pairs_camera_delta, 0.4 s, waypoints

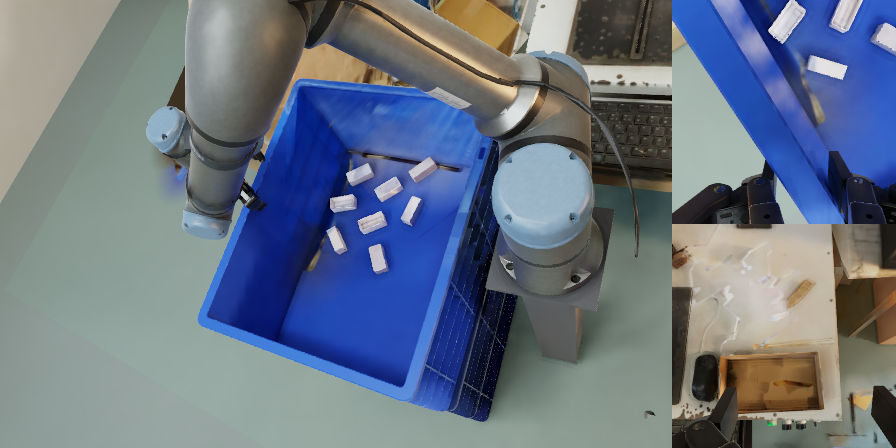R 771 -369 337, 48 -10 87, 88 14 -46, 87. L -176 -53 1187, 38 36 85, 58 62 -53, 37. Camera 864, -38 -37 -85

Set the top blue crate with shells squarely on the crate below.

L: position x=+1 y=+2 z=+3 rotation rx=+0.1 ry=+0.2 rz=+0.2 grip=-37
